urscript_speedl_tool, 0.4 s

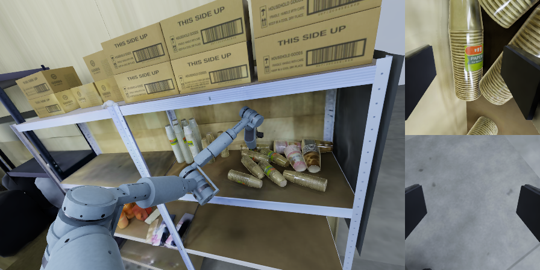R 607 900 -107, 47 82 33, 61 -3 -79, 88. L 174 519 879, 18 83 53, -28 56 -78, 61. Base. Head 55 32. Camera 613, -10 41 90, 97 24 0

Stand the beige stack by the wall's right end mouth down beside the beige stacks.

speedl(in_tool([-0.001, 0.001, 0.000, 0.00, 0.00, 0.00]), a=5) # right
rq_move(4) # right
speedl(in_tool([0.017, 0.005, 0.008, -0.03, 0.03, -0.04]), a=5) # left
rq_move(106) # left
set_base([0.000, 0.000, -0.005])
set_head([0.00, 0.00])
